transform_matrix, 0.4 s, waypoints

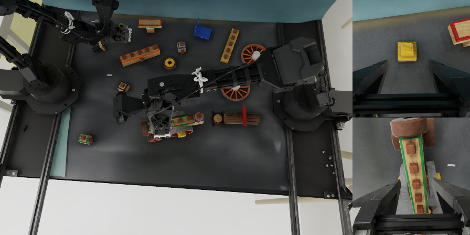R -124 36 130, -7 -3 -100, 98 16 -7, 43. L 263 249 48, 70 -11 -71, -16 -99 0, 54. Camera -307 -14 811, 27 1 -96, 7 -100 1
right matrix: -0.166 0.984 -0.067 -0.124 0.986 0.164 -0.032 0.036 -0.021 -0.071 -0.997 0.130; gripper: 0.043
left matrix: 0.698 -0.164 0.698 0.263 -0.119 -0.987 -0.113 0.249 0.707 -0.004 -0.708 0.048; gripper: 0.054

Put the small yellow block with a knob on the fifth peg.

right matrix: -0.239 0.970 -0.051 -0.146 0.971 0.237 -0.034 -0.005 -0.021 -0.058 -0.998 0.145
left matrix: 0.699 -0.152 0.698 0.282 -0.110 -0.988 -0.106 0.249 0.706 -0.003 -0.708 0.027; gripper: 0.055
